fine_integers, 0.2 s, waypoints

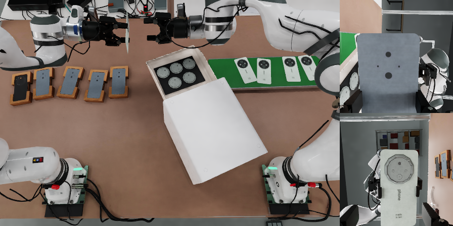R 525 111 399, -2 100 -1, 0 -1 -100, 89. L 523 186 384, 0 -99 -11, 4 -11 99, 73. Camera -76 3 1047, 35 2 -94, -1 -100 -2
52526,11140,39939,-15772,-104,168,8894,52342,18562,38358,16811,314,-294,7340

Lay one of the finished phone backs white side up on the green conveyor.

52602,11182,39998,-15720,-108,138,8940,54810,13546,40358,15699,166,110,6250
